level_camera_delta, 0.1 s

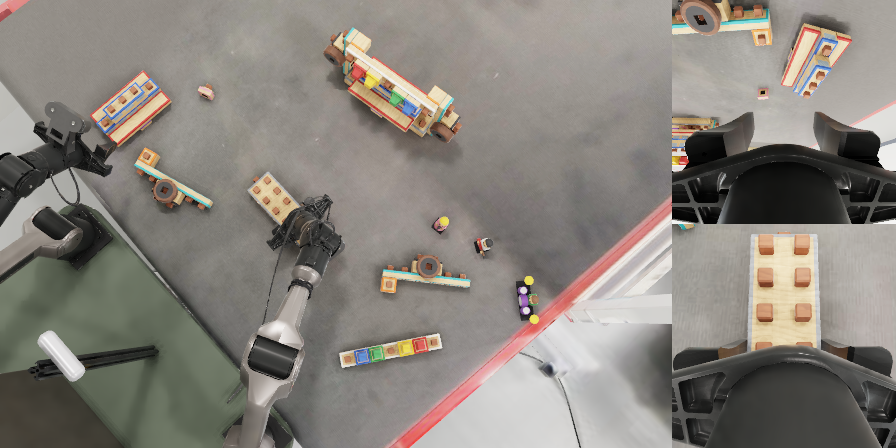R -98 1472 224, -35 86 37, 73 0 68, 63. L -472 1283 354, 32 79 52, -84 -1 54, 65. Camera 1498, 0 99 14, 100 0 0

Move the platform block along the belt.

R499500500500499500514 L513489517496499502485
